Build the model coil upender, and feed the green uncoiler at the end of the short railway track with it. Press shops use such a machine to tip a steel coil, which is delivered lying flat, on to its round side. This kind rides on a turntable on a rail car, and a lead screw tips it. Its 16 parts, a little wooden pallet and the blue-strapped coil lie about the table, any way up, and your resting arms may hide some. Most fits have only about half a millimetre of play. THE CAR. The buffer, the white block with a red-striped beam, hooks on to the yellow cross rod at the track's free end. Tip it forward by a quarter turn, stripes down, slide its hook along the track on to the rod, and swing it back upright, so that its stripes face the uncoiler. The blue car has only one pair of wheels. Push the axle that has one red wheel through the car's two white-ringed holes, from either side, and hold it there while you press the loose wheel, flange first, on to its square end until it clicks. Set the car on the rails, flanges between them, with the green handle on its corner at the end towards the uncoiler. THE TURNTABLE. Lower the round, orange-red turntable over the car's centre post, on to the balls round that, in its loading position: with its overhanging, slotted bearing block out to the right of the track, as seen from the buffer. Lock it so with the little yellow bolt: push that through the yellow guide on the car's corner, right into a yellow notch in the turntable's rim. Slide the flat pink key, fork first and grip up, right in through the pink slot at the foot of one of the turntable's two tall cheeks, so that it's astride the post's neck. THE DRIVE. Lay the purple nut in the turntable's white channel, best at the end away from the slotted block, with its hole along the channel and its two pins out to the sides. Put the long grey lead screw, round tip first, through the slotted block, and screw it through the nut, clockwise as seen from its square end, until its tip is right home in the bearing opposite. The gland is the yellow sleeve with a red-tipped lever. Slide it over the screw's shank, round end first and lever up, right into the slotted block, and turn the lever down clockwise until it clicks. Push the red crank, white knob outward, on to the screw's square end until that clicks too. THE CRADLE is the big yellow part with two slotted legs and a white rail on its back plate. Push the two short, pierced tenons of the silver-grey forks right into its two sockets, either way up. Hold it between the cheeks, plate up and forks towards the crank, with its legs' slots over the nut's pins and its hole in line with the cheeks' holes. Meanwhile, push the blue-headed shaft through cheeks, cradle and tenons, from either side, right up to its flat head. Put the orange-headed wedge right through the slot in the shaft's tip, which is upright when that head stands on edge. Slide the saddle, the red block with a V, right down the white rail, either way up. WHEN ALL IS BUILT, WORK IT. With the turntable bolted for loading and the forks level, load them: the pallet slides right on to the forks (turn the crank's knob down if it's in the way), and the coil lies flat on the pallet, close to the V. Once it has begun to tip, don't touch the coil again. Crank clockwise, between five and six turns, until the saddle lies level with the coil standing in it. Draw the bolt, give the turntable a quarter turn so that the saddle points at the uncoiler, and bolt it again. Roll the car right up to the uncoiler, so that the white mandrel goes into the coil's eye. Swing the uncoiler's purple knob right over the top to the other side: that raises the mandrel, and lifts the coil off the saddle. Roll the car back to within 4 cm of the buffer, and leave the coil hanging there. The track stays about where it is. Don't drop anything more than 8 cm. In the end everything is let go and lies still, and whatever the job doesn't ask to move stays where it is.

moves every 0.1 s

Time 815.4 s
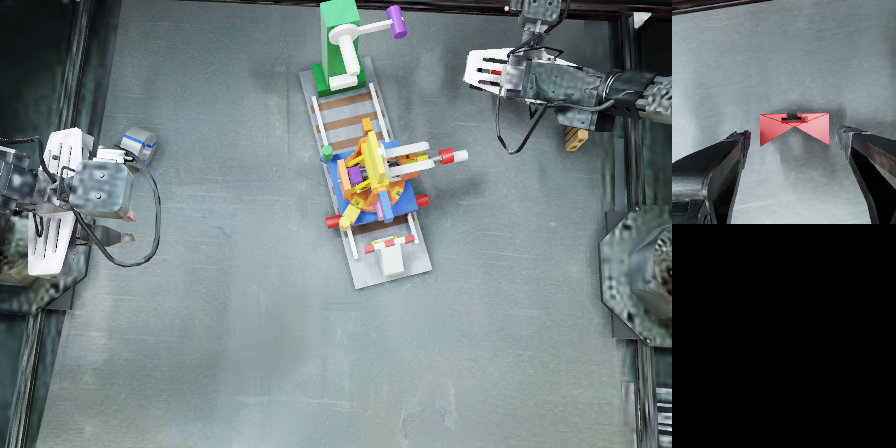C576 R566731367510586550598499482065 L443685294549587498502501600015

R501507503
R501504502
hold
hold
hold
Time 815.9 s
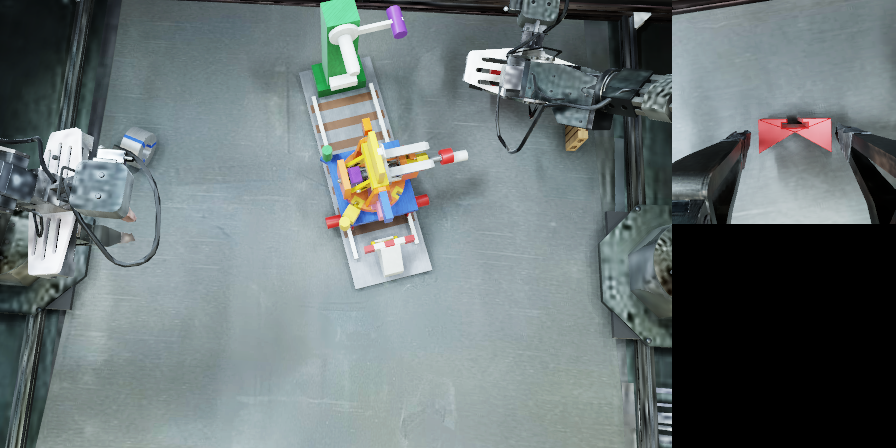C576 R566732368510586550598499482065 L443685294549587498502501600015

R500500500500501500460
R500500500500501501460
R500500500500500500460
R500500500500500500460
R500500499500500500460
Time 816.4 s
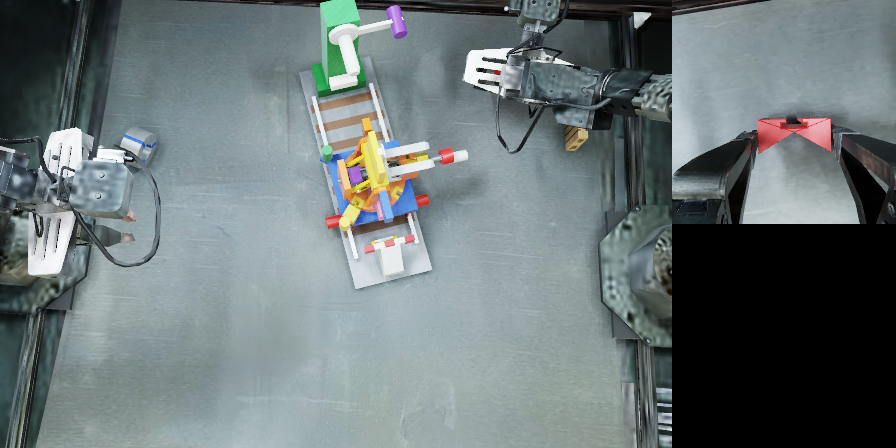C576 R566732368510586550598499482051 L443685294549587498502501600015

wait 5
R499486500
R497473500500498499490
R491464499499494498490
R484461498498490498490
R477465494496486498490
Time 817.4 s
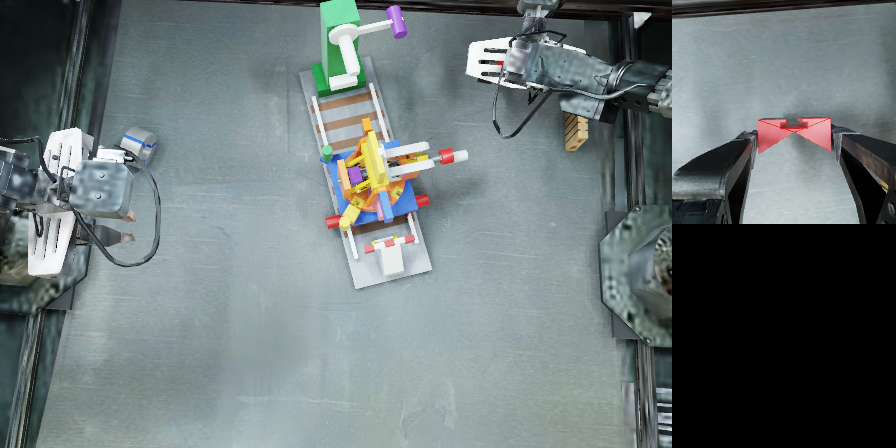C576 R565723367511587548599493490051 L443685294549587498502501600015

R472468491495482498490
R470471488495480498490
R469471487495479499490
R469472486495479499490
R469471485495479500490
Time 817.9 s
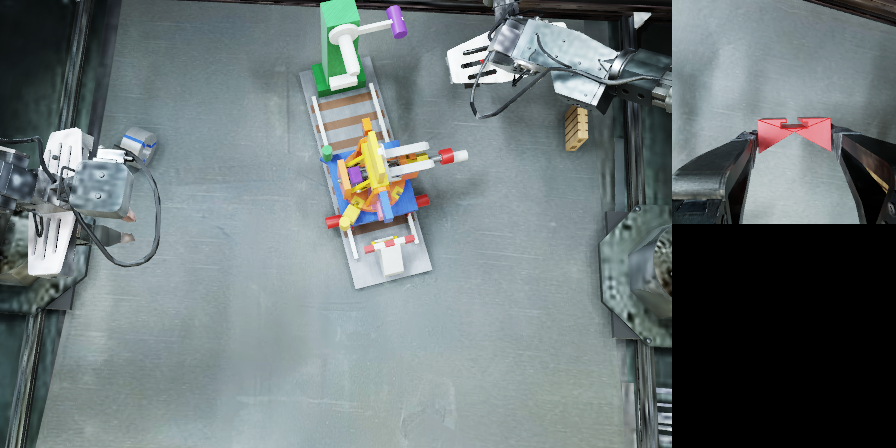C576 R555714362503591540597487522051 L443685294549587498502501600015

R470471484495479501490
R470470483495478502490
R471471482495478502490
R471470481496478502490
R472470481496478503490
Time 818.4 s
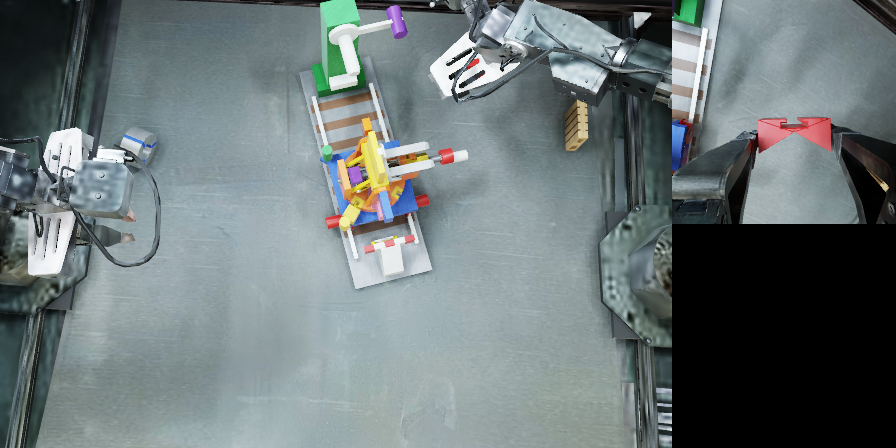C576 R545705355493595531584489553051 L443685294549587498502501600015

R472470480497477504490
R474469480497477505490
R474469479497477505490
R475469478498477505490
R475468477498477506490
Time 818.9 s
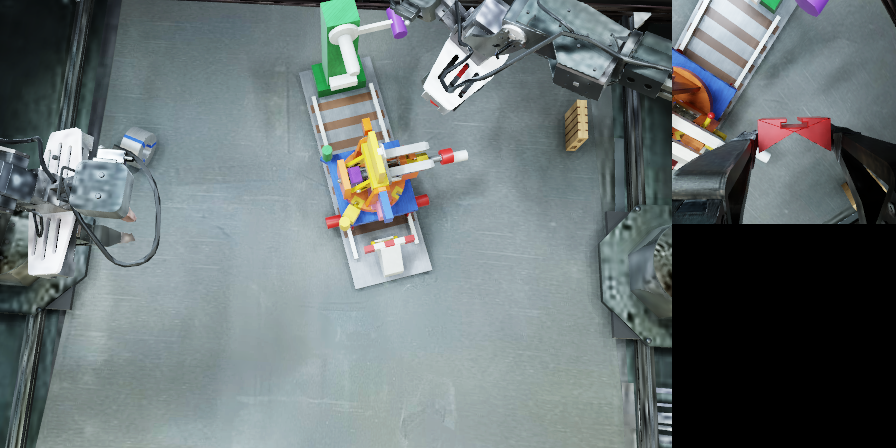C576 R536696346481596520561495579051 L443685294549587498502501600015

R476468477499477507490
R477468476499477507490
R478471476499477507490
R478473475499477508490
R479477475499477508490
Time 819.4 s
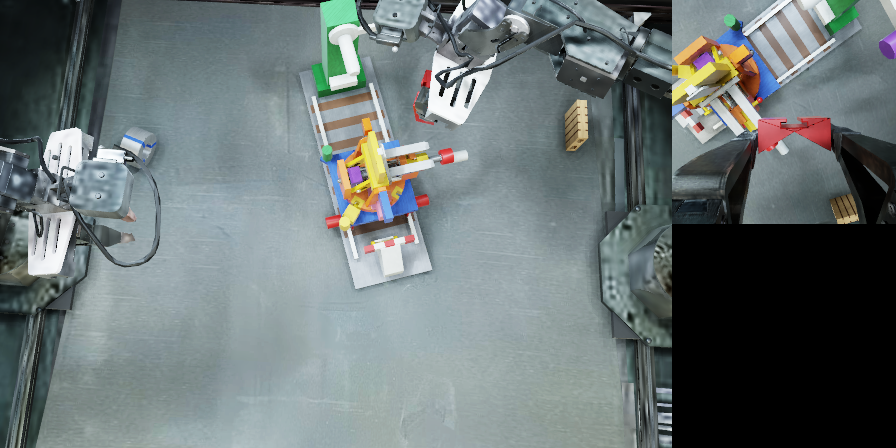C576 R529689338471595509531500595051 L443685294549587498502501600015

R479479476500477509490
R479481475500477509490
R479481474500477510490
R479481475501478511490
R480482477501480511490
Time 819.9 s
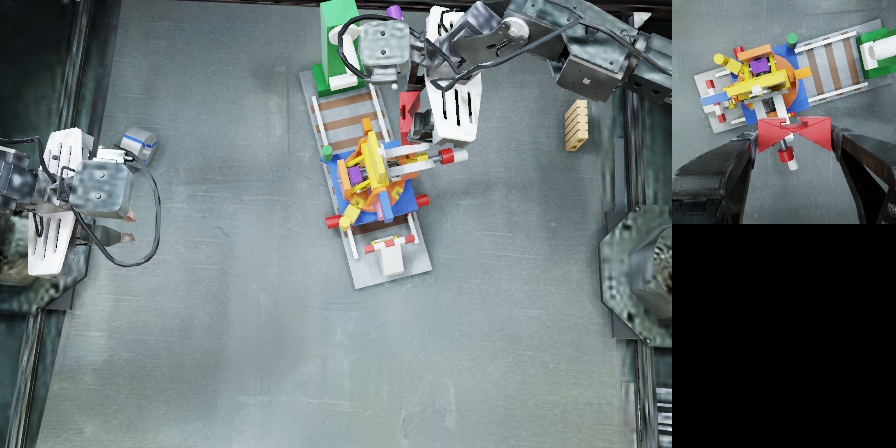C576 R522685329461592498497501600051 L443685294549587498502501600015

R484483482501486509490
R487487484501488508490
R487489486501489508490
R489490486500490507490
R492495489500493505490
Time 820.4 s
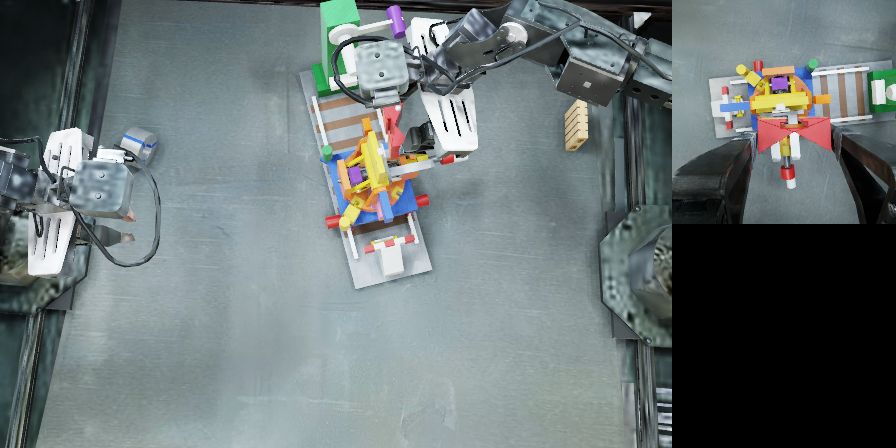C576 R518684324455589492481499598051 L443685294549587498502501600015

R494498491500495504490
R494501492499496504490
R495502492499496504490
R495502493500497503490
R496499494500498503490
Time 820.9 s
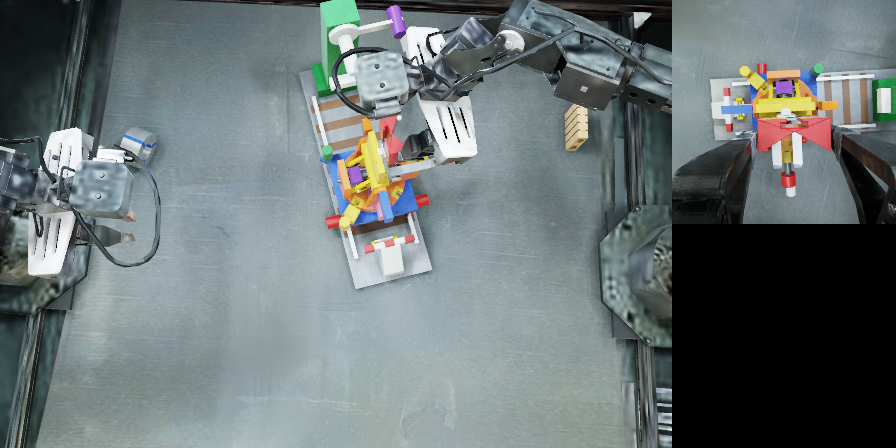C576 R517686323454588491478499598051 L443685294549587498502501600015

R496497494
R496495494
R496494494
R496493495
R497494495
R497494494
R497494495
R496494494
R497494495
R496494494
R497494494
R497494495
R497494494
R497494494
R497494494
R497494494
R497494495
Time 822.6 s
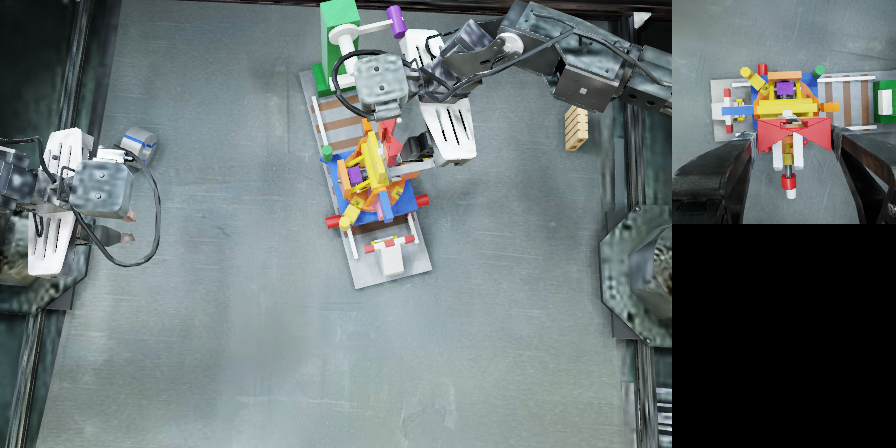C576 R517686323453588490477499597051 L443685294549587498502501600015

R497494496
R498496498
R498496499
R498496499
R498496498
R498496499
R498496498
R499497498
R499499499
R499500499
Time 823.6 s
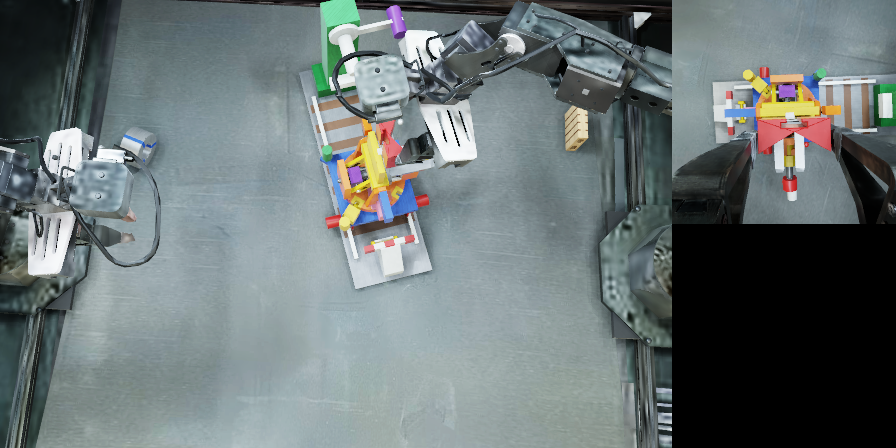C576 R517686322453587490477498597051 L443685294549587498502501600015

R499501499500500500490
hold
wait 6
R499503501
R500506500
R500507500
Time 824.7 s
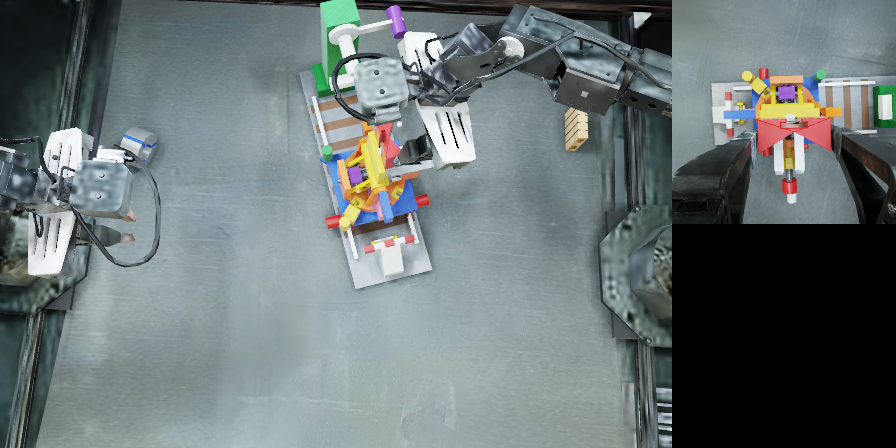C576 R516687322452587491477498597051 L443685294549587498502501600015

R501509500
R501510500
R501511500
R501511500
R500511500
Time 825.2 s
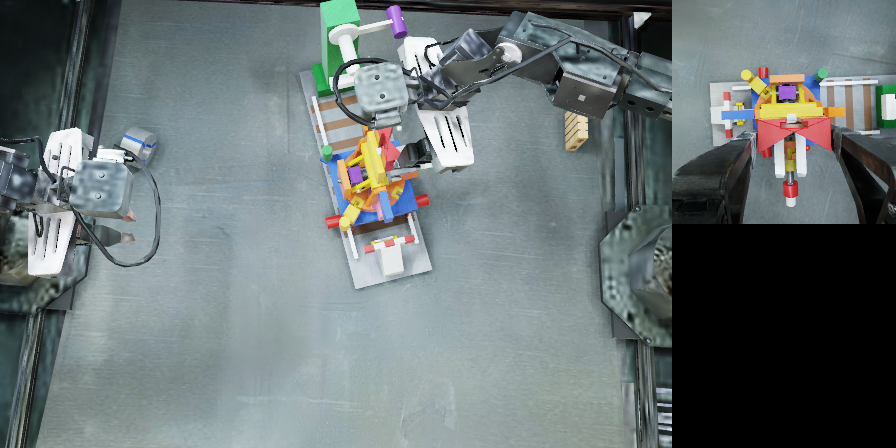C576 R517689322452587491477498597051 L443685294549587498502501600015

R501511500
R501511500
R501512500
R501511500
R501511500
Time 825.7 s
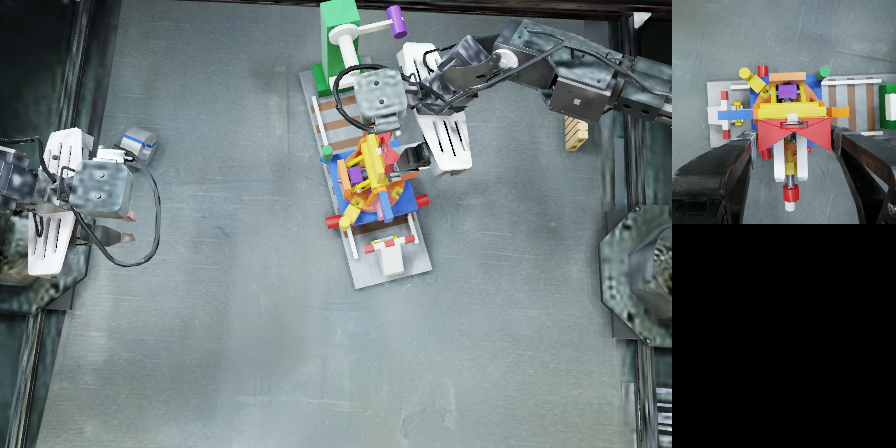C576 R517692322452587491477498597051 L443685294549587498502501600015

R501512500
R501510500
R501511500
R501513500
R501511500
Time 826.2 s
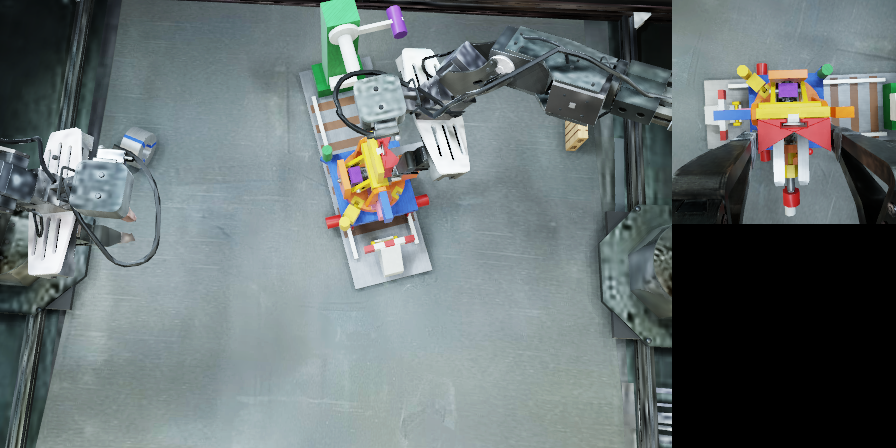C576 R517695322452587491477497597051 L443685294549587498502501600015

R501511501
R500512500
R501511500
R500500500500500500490
R500500500
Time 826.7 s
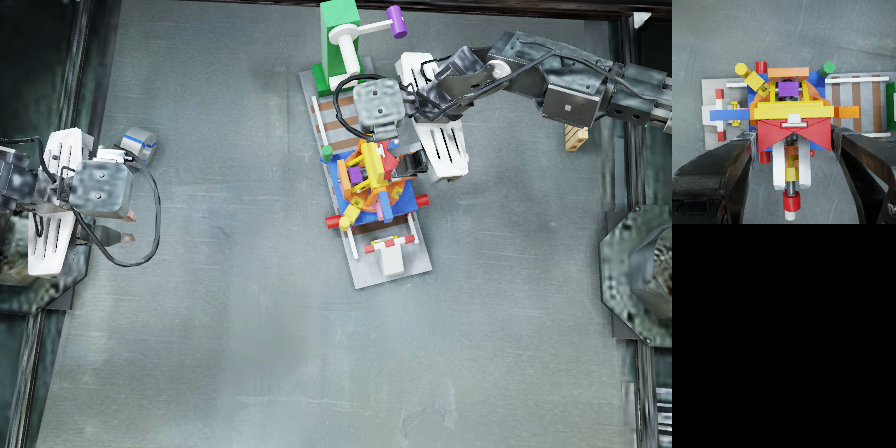C576 R517697322452587491477497597051 L443685294549587498502501600015

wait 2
R500500500
R500501500
R500502500
R500503500
R500503500
R500503500
R500504500
R500504499
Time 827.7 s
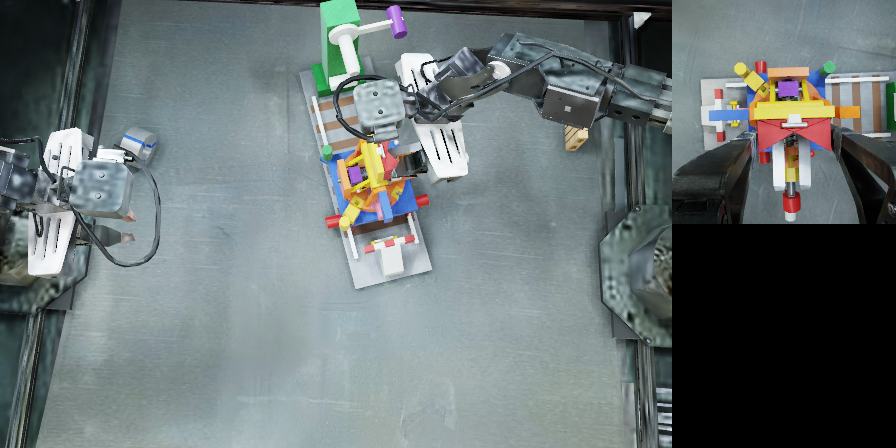C576 R517698322452587491477497597051 L443685294549587498502501600015

R500504500
R500504500
R500503500
R500503500
R500503500
R500503500
R500502500
R500500500
hold
R500499500
hold
R501499500500500500514
R501498501500500500512
R501498501500500500510
hold
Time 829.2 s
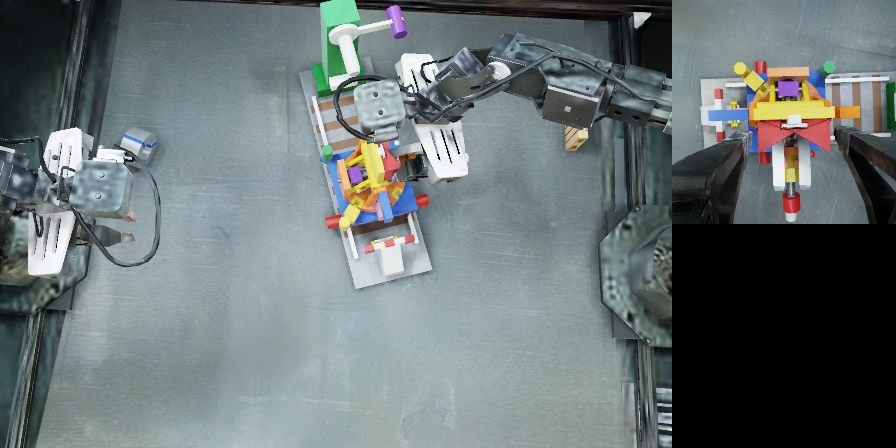C576 R517698322452587491477497597062 L443685294549587498502501600015

hold
hold
R501498501
R501498501
R500498501
hold
R500498501
hold
R500498501
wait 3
R507489502500501500500
R514480503500502499500
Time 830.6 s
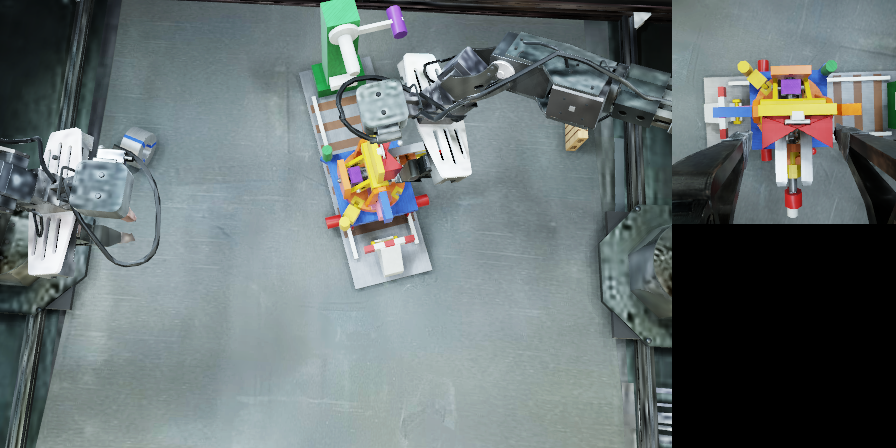C576 R518696322452587490476498597062 L443685294549587498502501600015

R521481502499505497500
R524486502498508495500
R526499499498512492500
R528510497497515489500
R529520495497517487500
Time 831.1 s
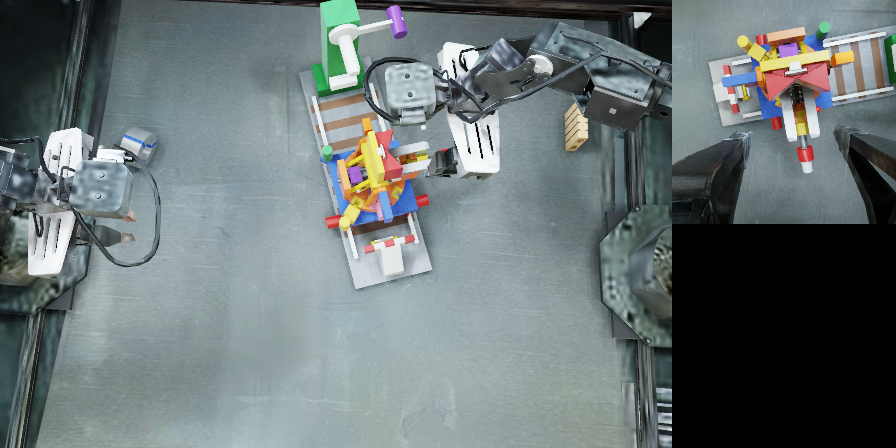C576 R528692322459591495494502600062 L443685294549587498502501600015

R529524493498518487500
R530525492499518487500
R530524493500518488500
R530523494501518489500
R531523495502518489500
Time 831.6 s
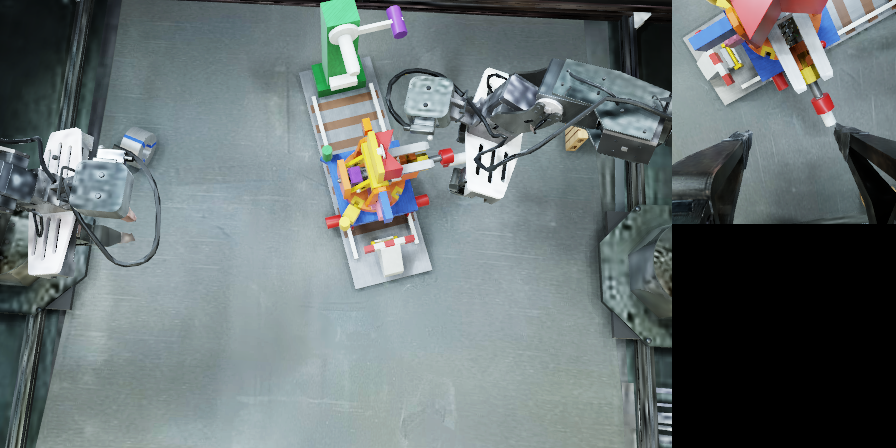C576 R540701319474597504524503597062 L443685294549587498502501600015

R532522497503518489476
R532521498504519490476
R532520499505519491487
R532520500506518492500
R532519501507518492500
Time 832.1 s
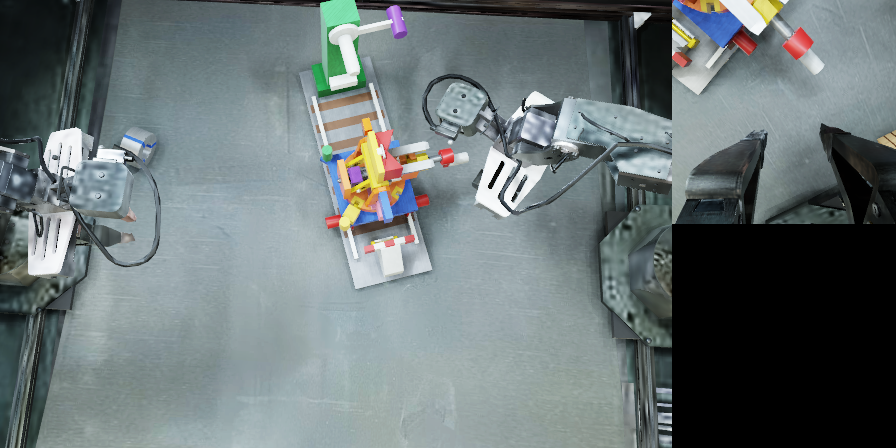C576 R553707318488598515553494584039 L443685294549587498502501600015

R532519502508519493500
R531518503509519494500
R531517505509518495500
R531516506510518496500
R530515507511518496500
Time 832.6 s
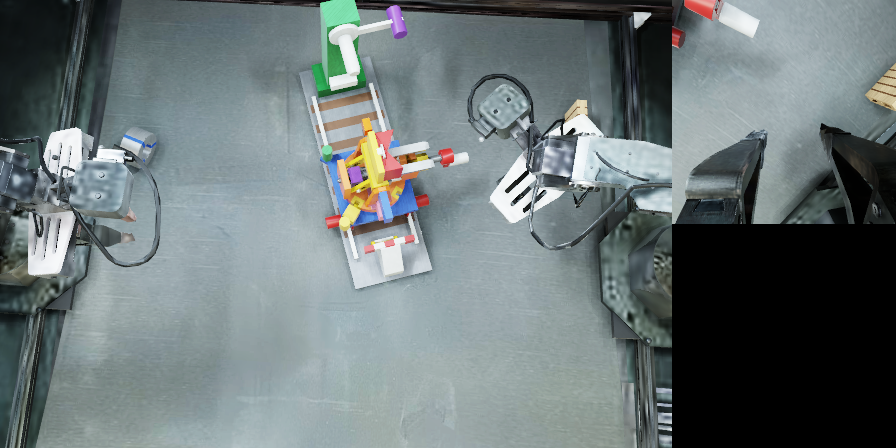C576 R565713319500596529577482562039 L443685294549587498502501600015

R530515507512517497500
R530514508512516498500
R529512510513516500500
R528512511513516501500
R527512511514515502500
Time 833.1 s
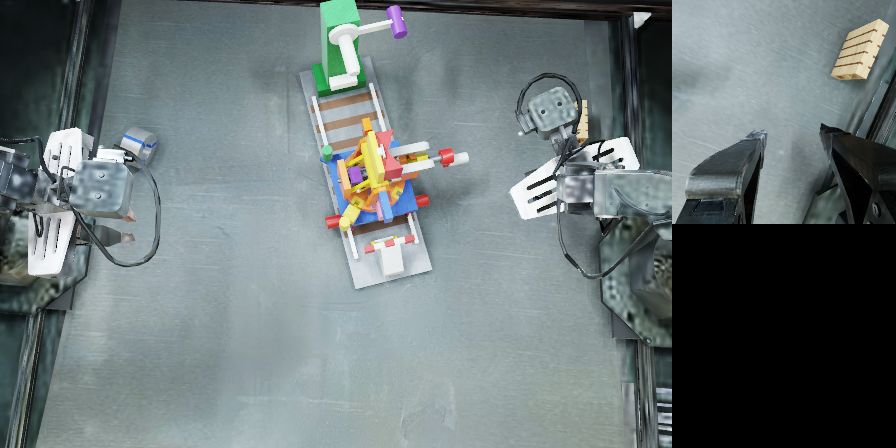C576 R576717323507590544592477533039 L443685294549587498502501600015

R526510512514514503500
R524509513514513505500
R523508513515513505500
R522508513515512507500
R520507514515510508500
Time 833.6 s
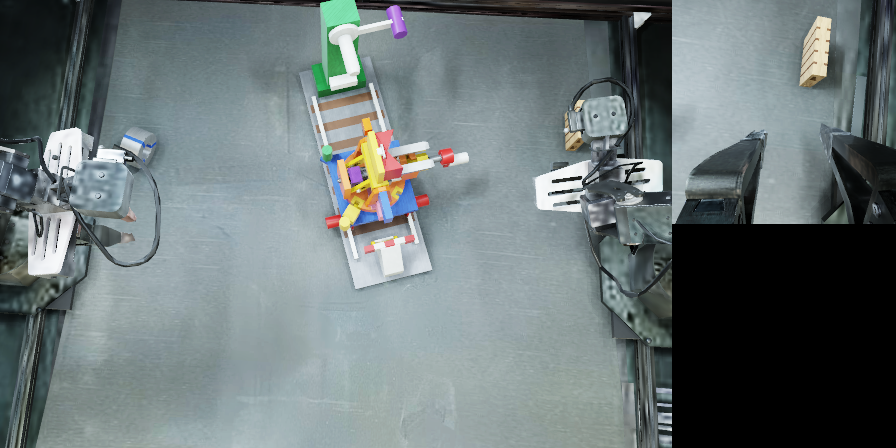C576 R585719327507580560599487506039 L443685294549587498502501600015

R518507515513509508500
R515508515511507506500
R511507512509504503500
R509507511506502501500
R508509509504500499500
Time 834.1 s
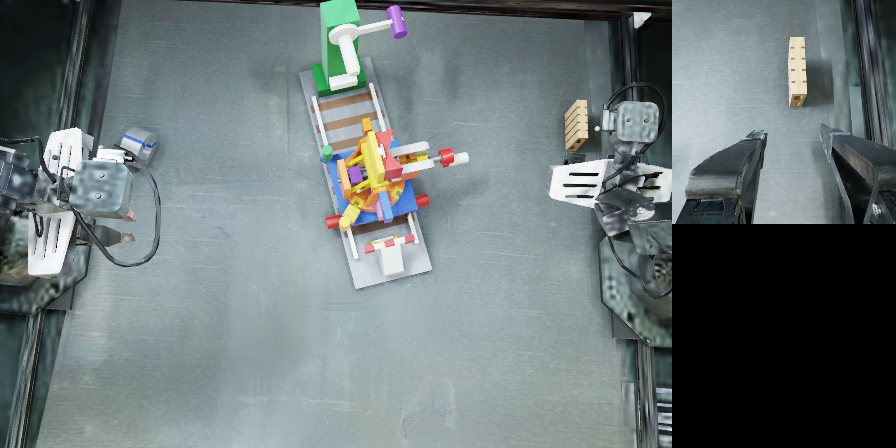C576 R588720331504573568600499495039 L443685294549587498502501600015

R507510509503500498500
R508509509503501498500
R508509509503501498500
R508509509503501498500
R508508507502501497500
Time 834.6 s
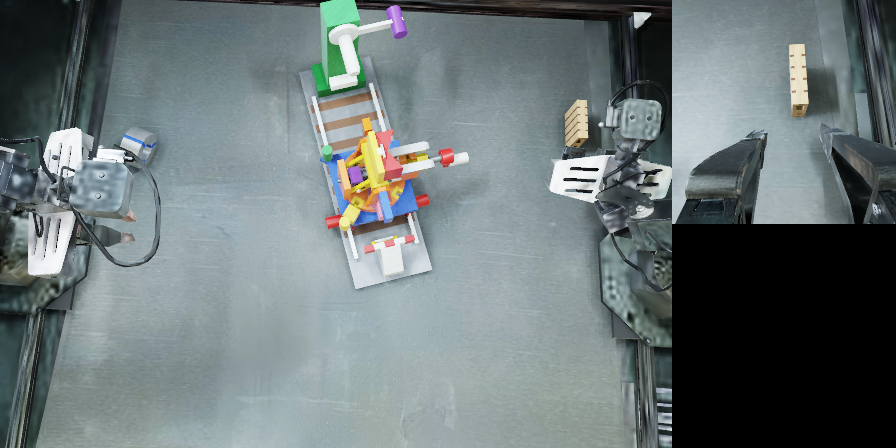C576 R588722334502571570600503493039 L443685294549587498502501600015

R508507504502500495500
R507505503501500496500
R507505502501499495500
R507505502501499495500
R506504502501500496500
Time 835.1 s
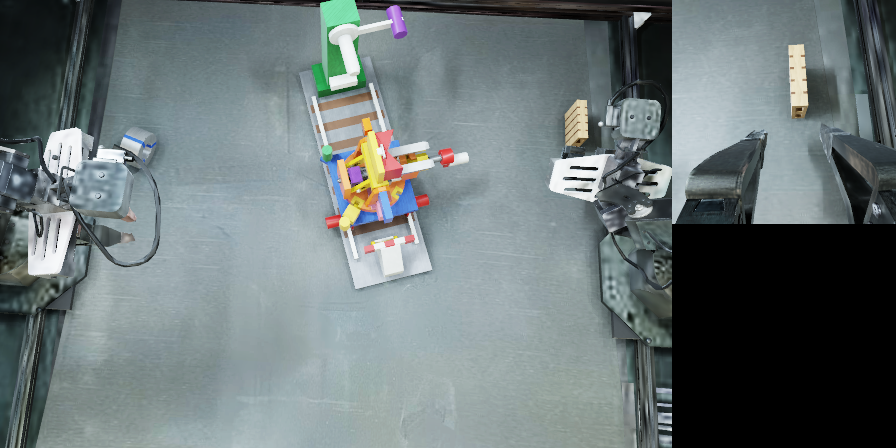C576 R589723335503571570600503493039 L443685294549587498502501600015

R506504502501500496500
R507504502501500496500
R507505502501499495500
R507505502501499495500
R507504502501500496500
R507504502501500496500
R507504502501500496500
R508505502501500495500
R507504502501499495500
R507504502502500495500
R508504502501500495500
R508505502501500495500
R507505502501499496500
R507504502501499496500
R506504502501499496500
R506504502501500496500
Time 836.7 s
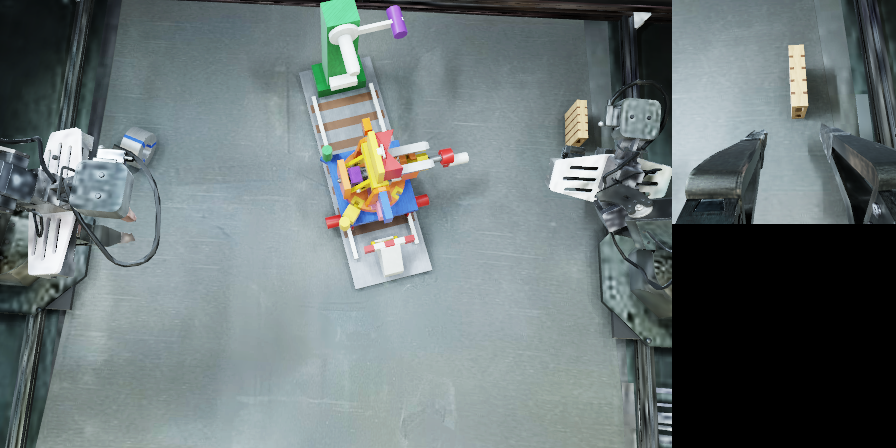C576 R589723335503571570600503493039 L443685294549587498502501600015

R506504502501499495500
R507504502501500495500
R507504502501499495500
R507504502501500495500
R507504502501500495500
R507504502501500496500
R507505502501499495500
R507504502501499496500
R507504502501500496500
R507505502501500496500
R506504502501500495500
R507504502501499495500
R507504501501499495500
R507504502501500496500
R507505501501500495500
R507505502501500495500
R507504502501499495500
R506504501501499496500
R507505501501500496500
R507504502501499496500
R506504502501499496500
R506504502501499496500
R506504502501500496500
R507504502502500495500
R507504502502499495500
R507504502501499495500
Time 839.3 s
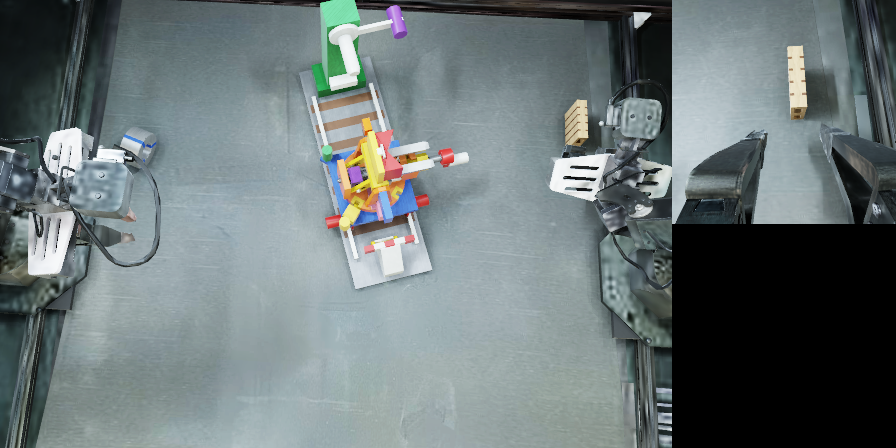C576 R589723335503571571600503493039 L443685294549587498502501600015

R506504501501499496500
R506505501501500496500
R506504501501499496500
R506504501501499496500
R506504501501499496500
R509507502502499493500
R511508502502499492500
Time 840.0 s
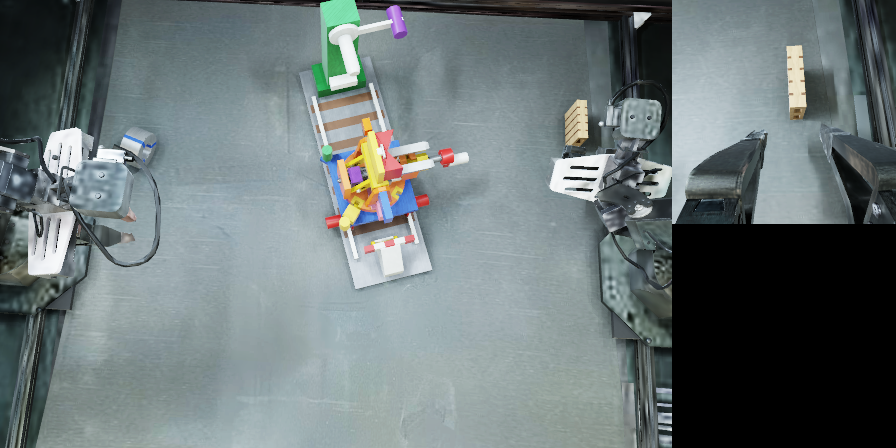C576 R589723335504571571600502493039 L443685294549587498502501600015

R511509502502499492500
R509507502501499493500
R507505502501499494500
R503501501501499497500
R501499500500499500500
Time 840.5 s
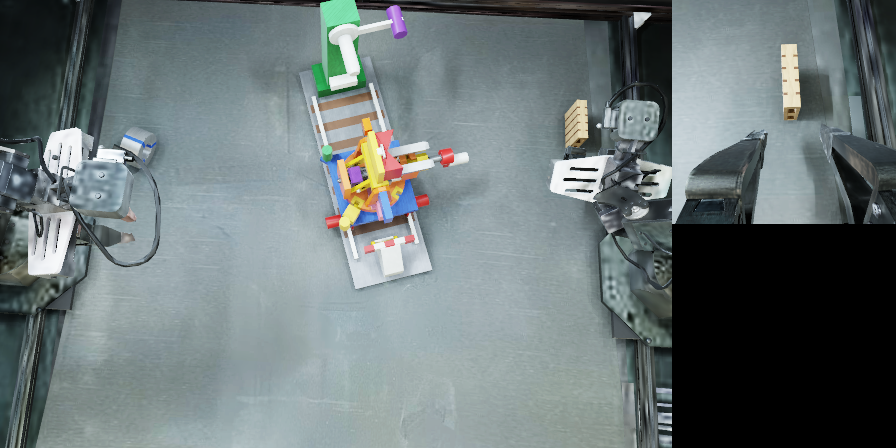C576 R590724335505570571600500493039 L443685294549587498502501600015

hold
R502501501
R503502501501500496500
R504503502501500496500
R503502502501499496500
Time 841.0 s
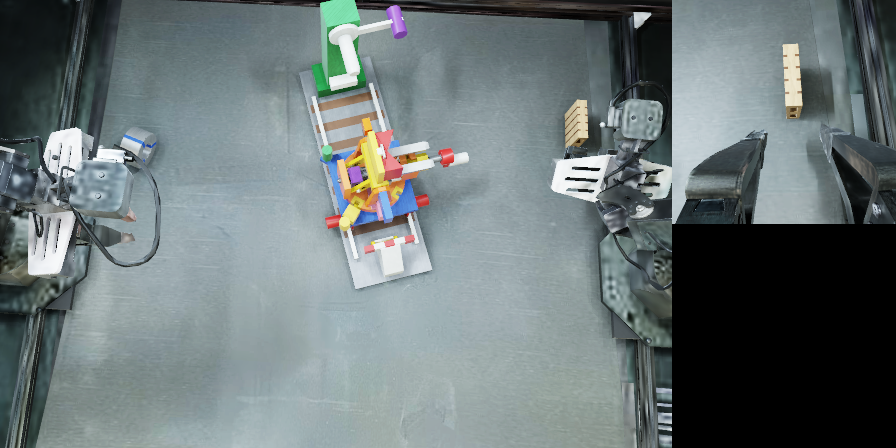C576 R590724335504571570600502493039 L443685294549587498502501600015

R503502502501499496500
R503502502501499496500
R503502502501499497500
R503502502501499497500
R504503502501500497500
R504503502501500496500
R504503502501500496500
R504502502501499496500
R504502502501499496500
R504502502502500496500
R503502502502500497500
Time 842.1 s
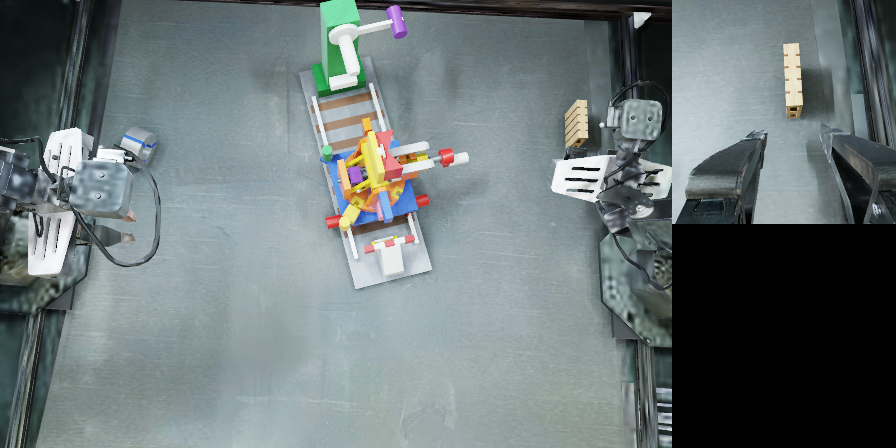C576 R590724335504571570600502493039 L443685294549587498502501600015

R504503502501500497500
R502502502501499497500
R502502502501499496500
R503502502501499496500
R503502502501499496500
R503502502501499496500
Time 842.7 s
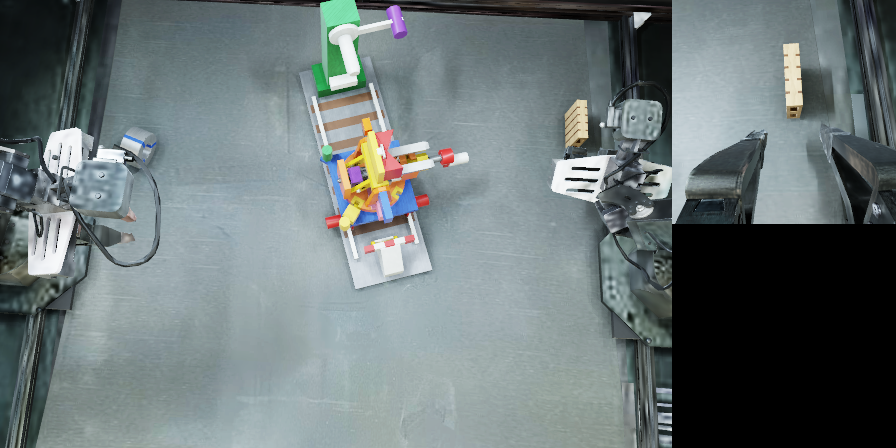C576 R590724335504571570600502493039 L443685294549587498502501600015

R503502502501499497500
R503502502501499497500
R503502502502499496500
R504503502501500496500
R503502502501499496500
R503502502501499496500
R503503502501499497500
R503507506501500497500
R504511511501500497500
